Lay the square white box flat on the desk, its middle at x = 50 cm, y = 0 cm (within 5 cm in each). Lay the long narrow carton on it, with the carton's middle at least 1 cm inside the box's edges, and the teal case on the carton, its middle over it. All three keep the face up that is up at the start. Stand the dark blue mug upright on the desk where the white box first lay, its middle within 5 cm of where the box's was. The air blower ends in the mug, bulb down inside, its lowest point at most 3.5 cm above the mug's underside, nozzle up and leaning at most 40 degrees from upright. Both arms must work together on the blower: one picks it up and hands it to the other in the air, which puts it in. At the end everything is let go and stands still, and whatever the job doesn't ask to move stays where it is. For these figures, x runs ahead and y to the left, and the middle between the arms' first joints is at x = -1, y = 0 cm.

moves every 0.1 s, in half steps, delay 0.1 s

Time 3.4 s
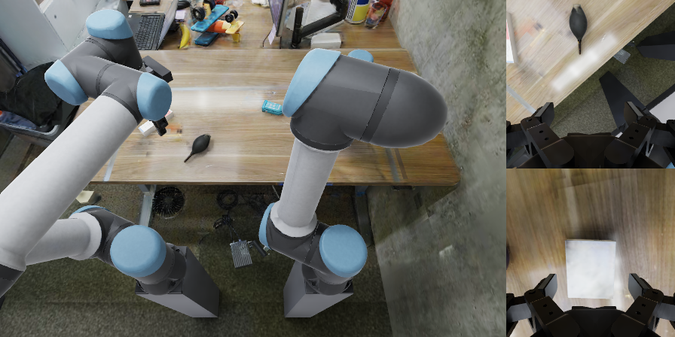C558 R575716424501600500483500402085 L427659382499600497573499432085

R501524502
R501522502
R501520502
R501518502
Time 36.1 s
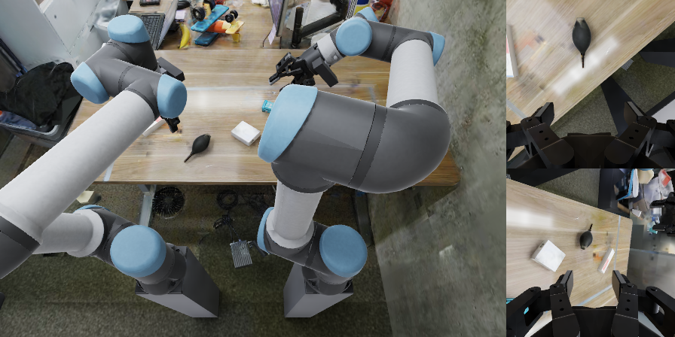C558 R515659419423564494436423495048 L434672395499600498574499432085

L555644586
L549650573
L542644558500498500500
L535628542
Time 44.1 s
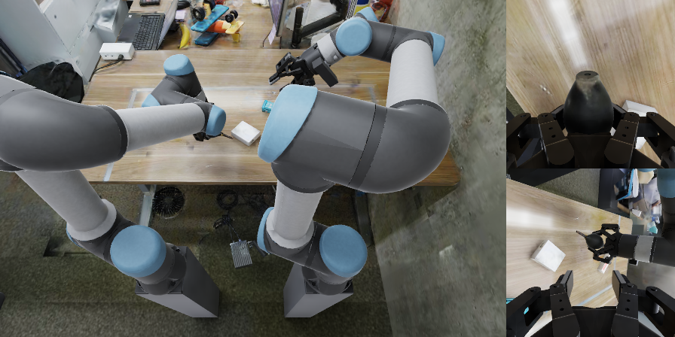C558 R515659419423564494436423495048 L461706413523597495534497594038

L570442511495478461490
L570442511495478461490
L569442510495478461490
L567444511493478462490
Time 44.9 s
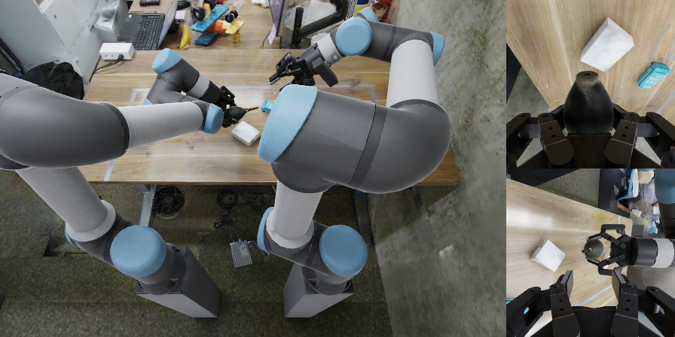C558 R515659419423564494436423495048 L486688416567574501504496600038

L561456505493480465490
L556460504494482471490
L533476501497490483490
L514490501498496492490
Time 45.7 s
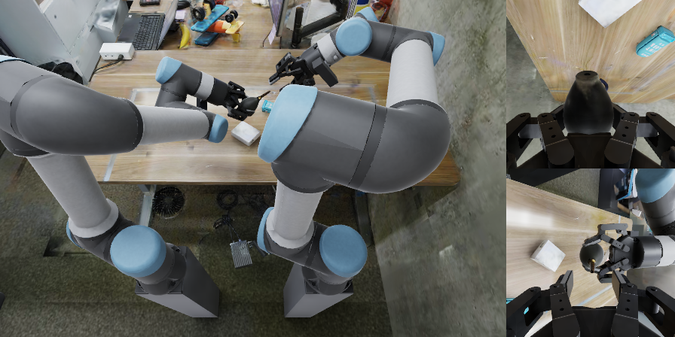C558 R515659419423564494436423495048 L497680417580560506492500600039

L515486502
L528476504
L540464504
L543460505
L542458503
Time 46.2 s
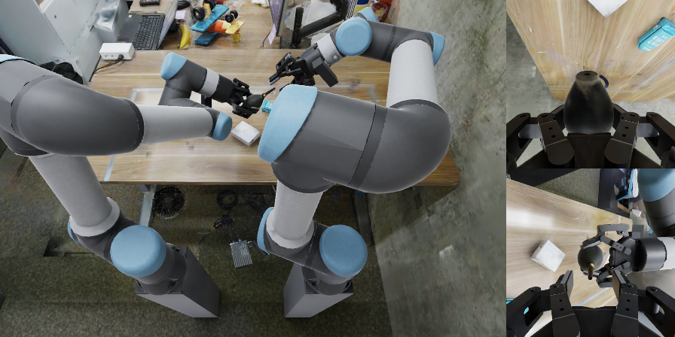C558 R515659419423564494436423495048 L502677418580560506492501600039

L540458504
L524470502
L512480500
L502490499
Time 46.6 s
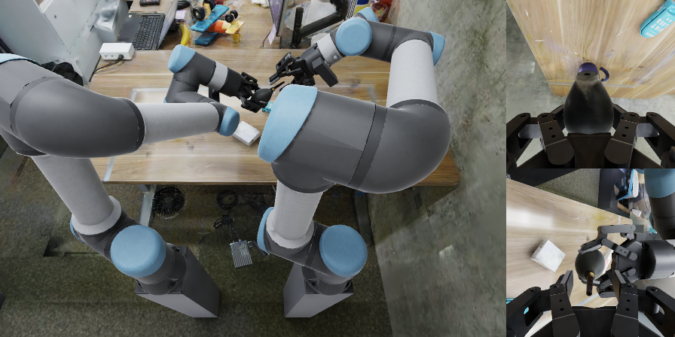C558 R515659419423564494436423495048 L507673419580560506492501600039

L502490499
L502490499
L502490499
L502490499
L500494500
L500496500
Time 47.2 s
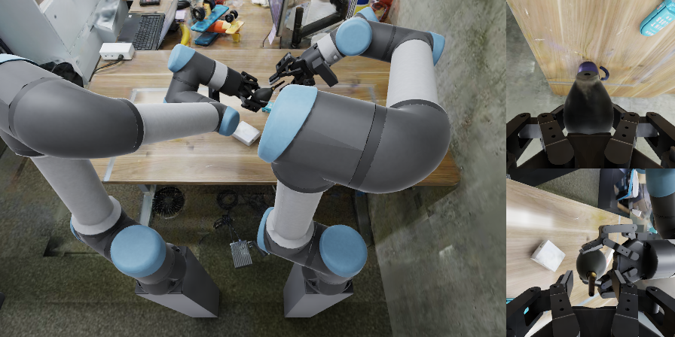C558 R515659419423564494436423495048 L507672418580560506492500600038

hold
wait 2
R502500499500500500460
R503500501500500500460
R503500501500500500460
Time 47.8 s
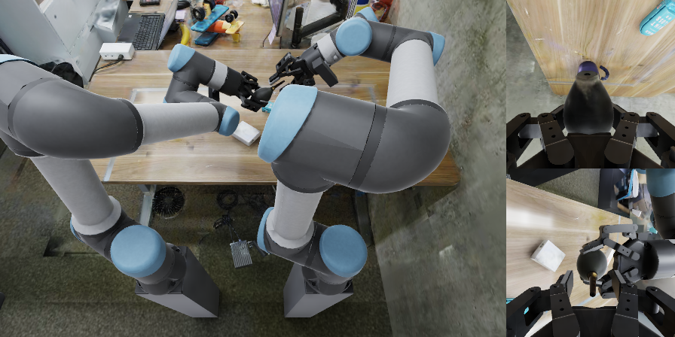C558 R515659419423564494436423495034 L507672418580560506492500600038

R503500501500500500467
R503500501500500500481
R503500501500500500492
R503500501500500500494
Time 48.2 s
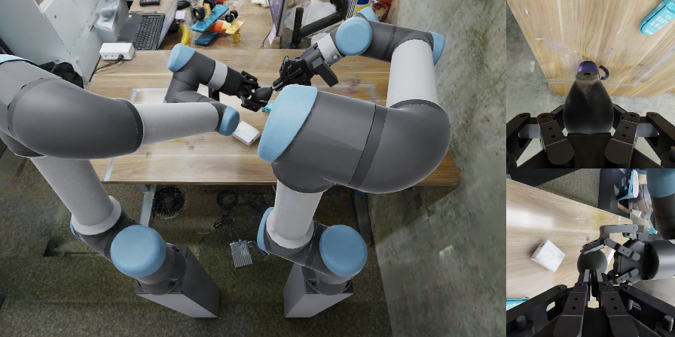C558 R515659419424564494436423495006 L507671418580560506492500600038

R503500501500500500494
R501500502500500500494 L498498501500500500538
L496498500500500500538
L496496500500500500538
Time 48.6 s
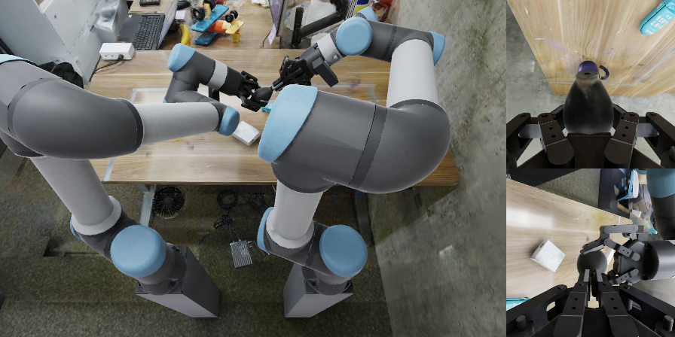C558 R515659419423564494436423495005 L507671418580560506492500600050

R503500501500500500495 L496496500500500500526
R503500501500500500495 L495498499500500500513
R500500500500500500495 L493498500
L473482498
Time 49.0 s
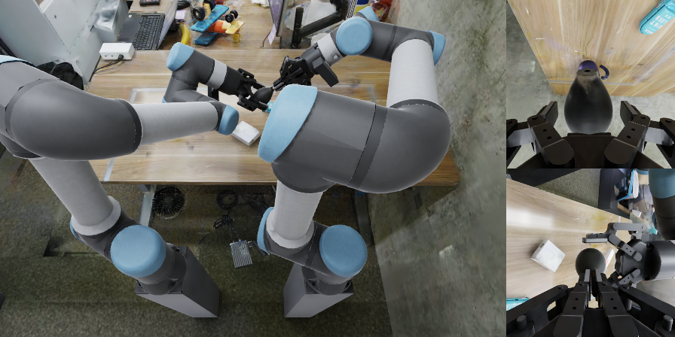C558 R515659419424564494436423495005 L507670418580560506492500600076

L454468497
L442460497
L447464497
L466478497
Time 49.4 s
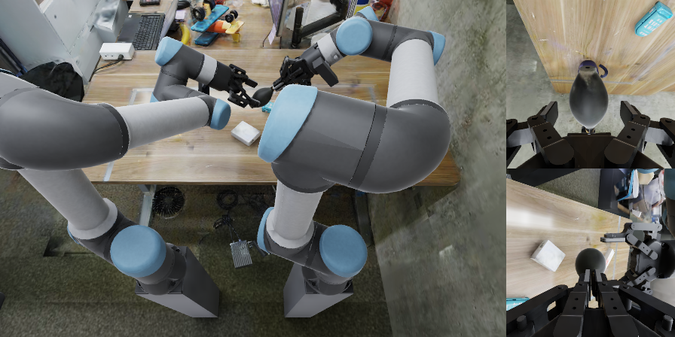C558 R515659419424564494436423495005 L498665418580560506492500600076

L485490498
hold
hold
R507506500501498497495
R531522500505494485495
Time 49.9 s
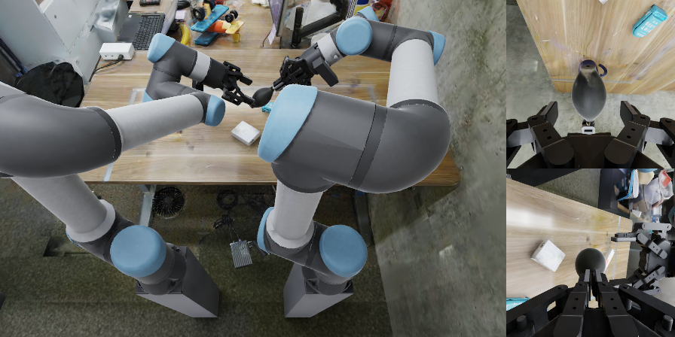C558 R515659419424564494436424494005 L496663417580560506492500600076

R561544500511488472495
R595562503516482457495
R625570506517478447495
R649570510518478440495
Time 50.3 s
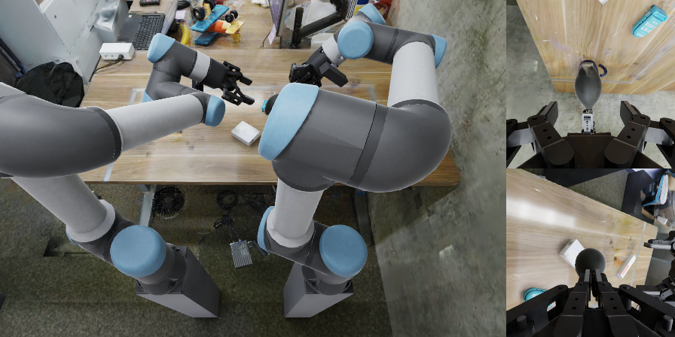C558 R530669419442581494421442481005 L496663417580560506492500600076

R664564513517478436495
R669550512514482435495
R663534511511486437495
R645518508507490446495
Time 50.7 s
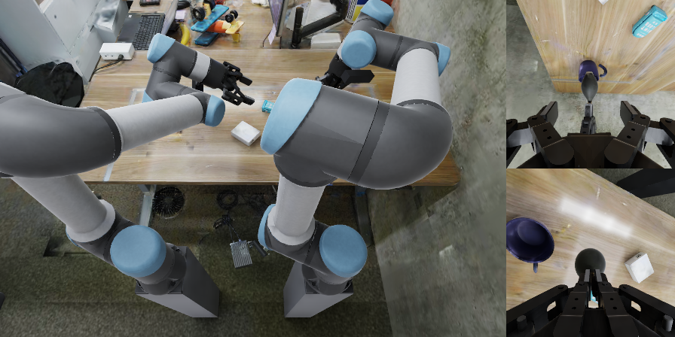C558 R560678422480598498408481467005 L496663417580560506492500600076

R614508503505492457495
R573504500501496474495
R534504498500498488495
R510504497
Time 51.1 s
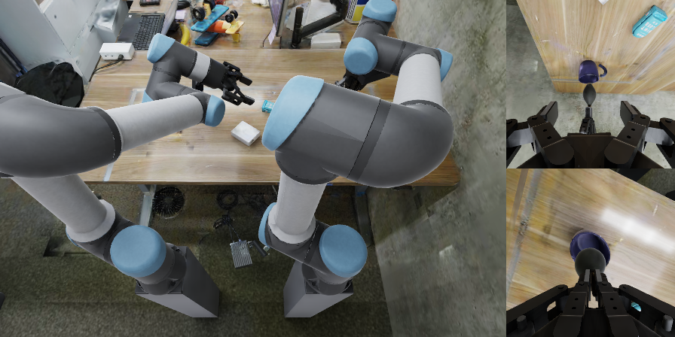C558 R576678423500600500407500463005 L496663417580560506492500600076

R503504498
hold
hold
R502528499
R502584499
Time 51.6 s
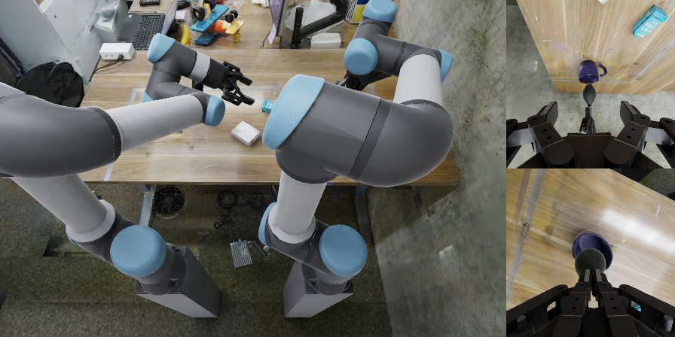C558 R576680423500600500407500463005 L496663417580560506492500600076

R500632496
R498622492
R498566492
R500520496
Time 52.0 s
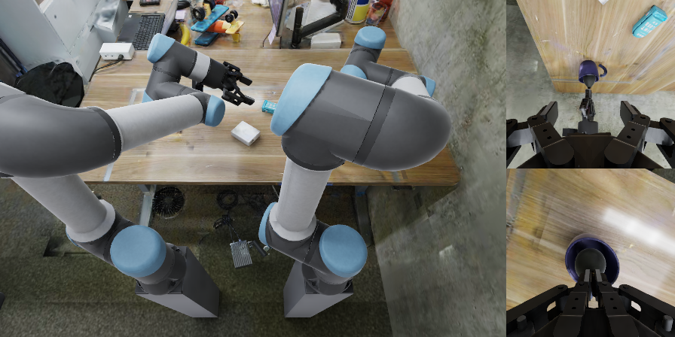C558 R576699422500600500407500463005 L496663417580560506492500600076

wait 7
R500504500
R500506500
R500506500
R500506500
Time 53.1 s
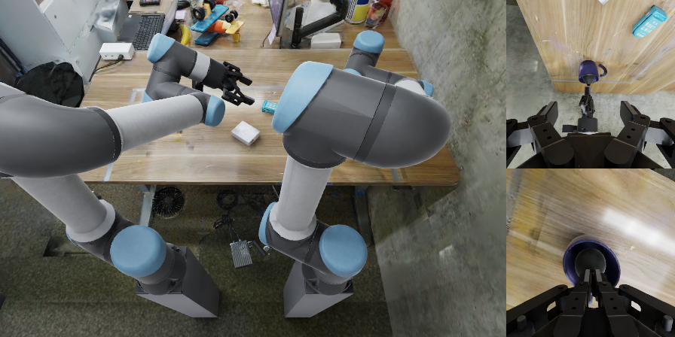C558 R576700422500600500407500463005 L496663417580560506492500600076

R500506500
R500506500
R500504500
R500504500
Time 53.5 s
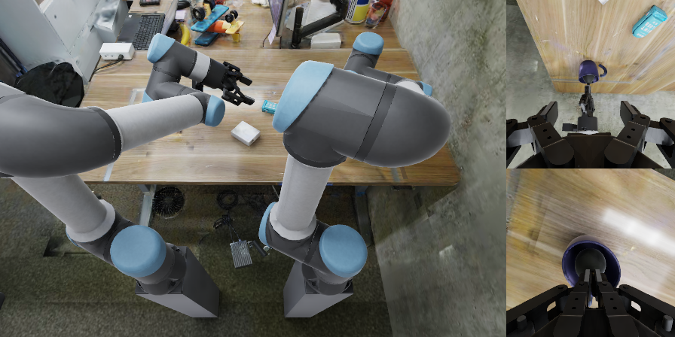C558 R576701422500600500407500463005 L496663417580560506492500600076

R501506502
R501506502
R501506502
R500506500
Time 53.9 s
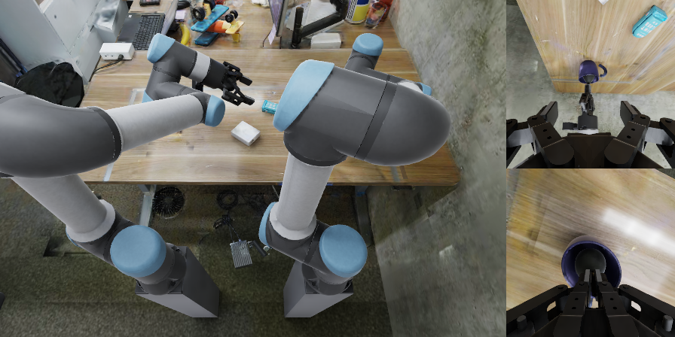C558 R576702422500600500407500463005 L496663417580560506492500600076

R500506500
R500500500
R500500500
R500498500
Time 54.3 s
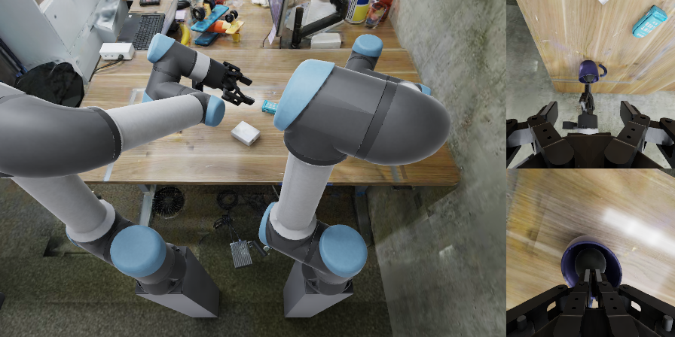C558 R576702422500600500407500463005 L496663417580560506492500600076

R501496502
R500494500
R501492502
R501494502
R501494502
R501496502
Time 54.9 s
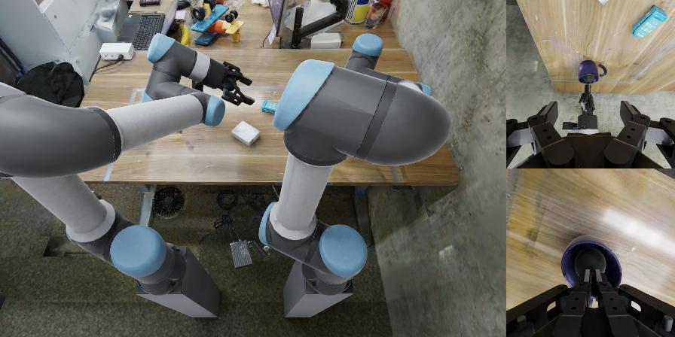C558 R576702422500600500407500463005 L496663417580560506492500600076

R501494502500500500540
R499492503502500499540
R499490503502500499540
R501488502502500499535
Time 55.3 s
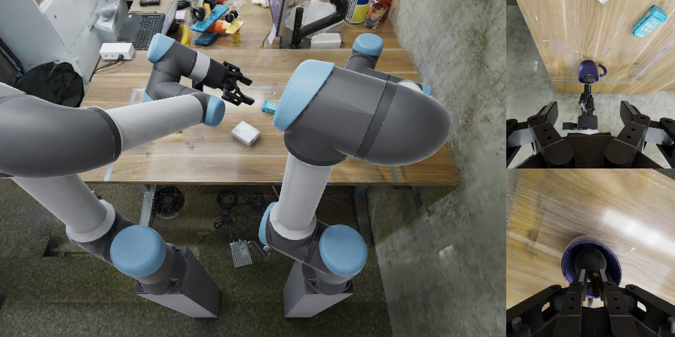C558 R576702422500600500407500463027 L496663417580560506492500600076

R501472502500500500523
R500454504500500500511
R500430504
R500416504
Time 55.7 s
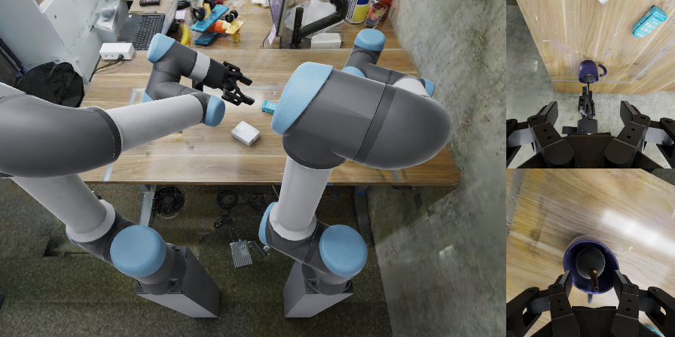C558 R576694422499600499407499463050 L496663417580560506492500600076

R500422504
R500436504
R499464503
R499480503
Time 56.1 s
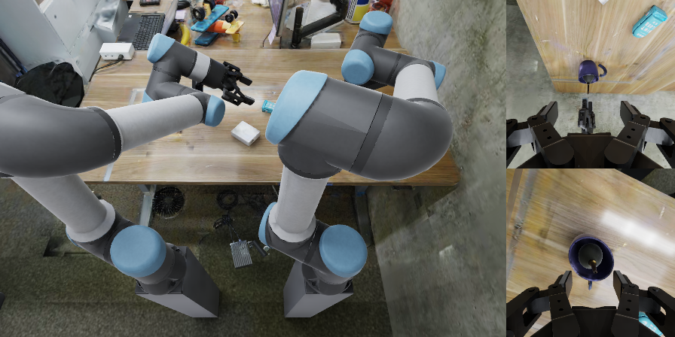C558 R576685422500600499407499463050 L496663417580560506492500600076

R499492503
R499492503
R499494503
R499496503
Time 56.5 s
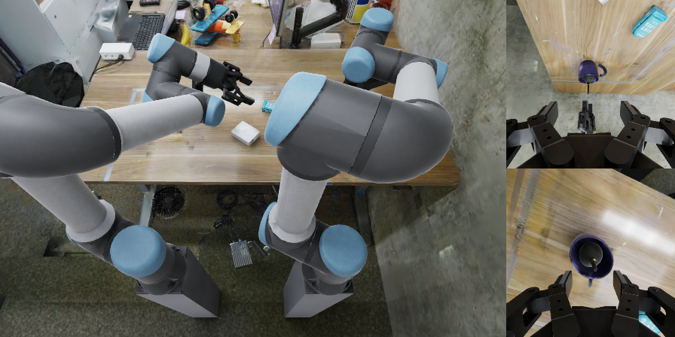C558 R576684422500600500407500463050 L496663417580560506492500600076

hold
hold
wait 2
L489510513499496505500
L460536545495486515500
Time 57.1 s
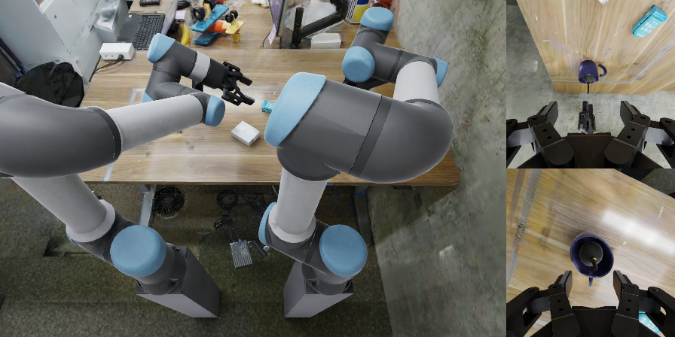C558 R576684422500600500407500463050 L496664418580560506492500600076

L410574587489470528500
L357612619481456542500
L304638628475448555500
L262650616470444563500
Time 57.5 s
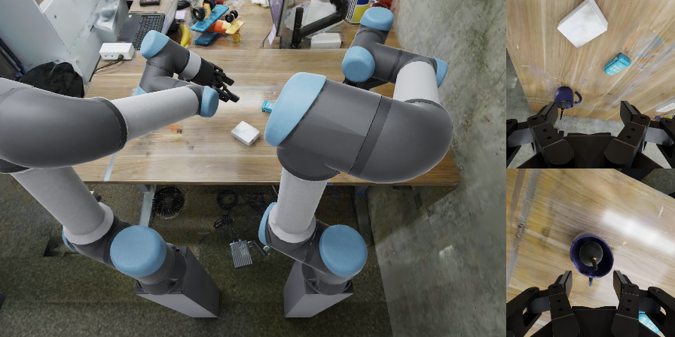C558 R576684422500600500407500463050 L467684439555582517463505593076

L231650588468444564500
L323596547478464541500
L322586526476470538500
L307584509473470540500
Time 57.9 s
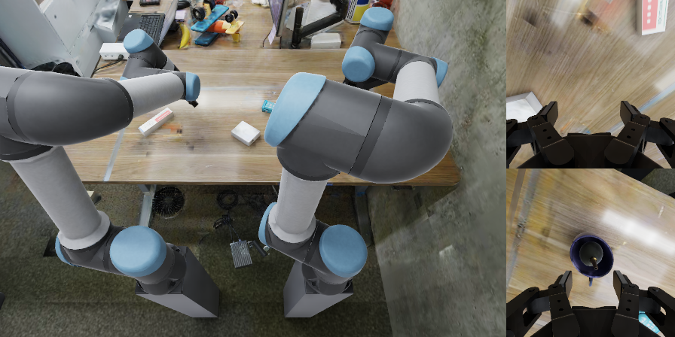C558 R576684422500600500407500463050 L436700447529595515442504582076

L260596501467464550500
L311570486473472540500
L382544487482484525500
L448522492492492510500
